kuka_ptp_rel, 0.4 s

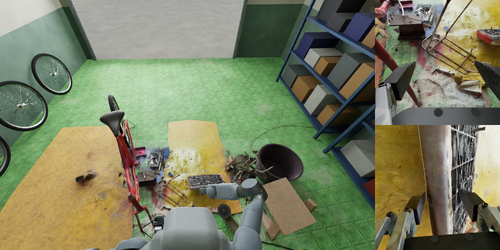R joints 8 62 -100 77 36 -33 3, 533 -167 91, 47 2 -88, 88 9 47, 55. L joints 69 -33 44 -128 -42 -13 -75, 278 190 265, 81 7 -57, 9 -100 0, 90. Camera -42 2 1548, 67 0 -74, -1 -100 -1

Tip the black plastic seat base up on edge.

R: PTP_REL {A1 7.69, A2 8.18, A3 -2.24, A4 -14.33, A5 2.86, A6 7.42, A7 -27.65}
R: GRIP(16.1)
L: GRIP(90.3)
